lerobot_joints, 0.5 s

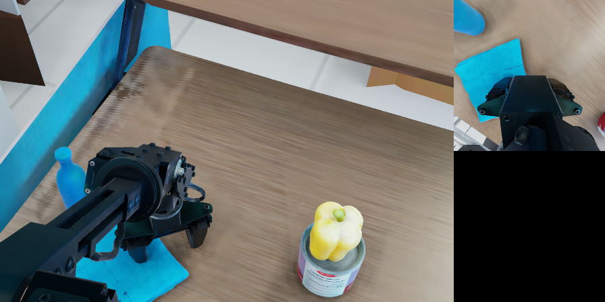R joints 14 4 34 5 47 -35, 265 76 23, 8 8 -99, 72 -70 0, 49. Camera 7 -127 572, 57 29 -77, 45 -89 0
{"j1.pos": 14.3, "j2.pos": 3.6, "j3.pos": 34.3, "j4.pos": 4.6, "j5.pos": 46.9, "j6.pos": -34.8, "grip.pos": 98}

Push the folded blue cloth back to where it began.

{"j1.pos": 17.6, "j2.pos": -3.1, "j3.pos": 30.1, "j4.pos": 2.3, "j5.pos": 59.2, "j6.pos": -20.2, "grip.pos": 100}
